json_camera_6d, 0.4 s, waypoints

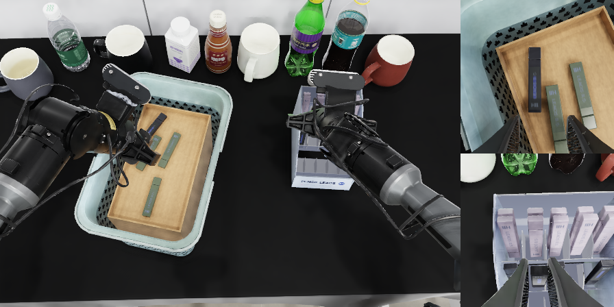R 170 -68 804, 5 -26 97, 100 8 -3, 13. L -155 -27 737, 20 2 98, 84 51 -18, 36. Camera 856, 1 -41 -91
{"right": {"position": [0.170, -0.068, 0.804], "rotation": [0.069, -0.963, -0.259, 0.997, 0.079, -0.027], "gripper": 0.013}, "left": {"position": [-0.155, -0.027, 0.737], "rotation": [0.509, -0.857, -0.081, 0.838, 0.515, -0.183], "gripper": 0.036}}

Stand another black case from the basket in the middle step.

{"right": {"position": [0.170, -0.067, 0.809], "rotation": [0.061, -0.965, -0.256, 0.997, 0.071, -0.031], "gripper": 0.008}, "left": {"position": [-0.154, -0.024, 0.737], "rotation": [0.512, -0.856, -0.072, 0.834, 0.516, -0.196], "gripper": 0.037}}
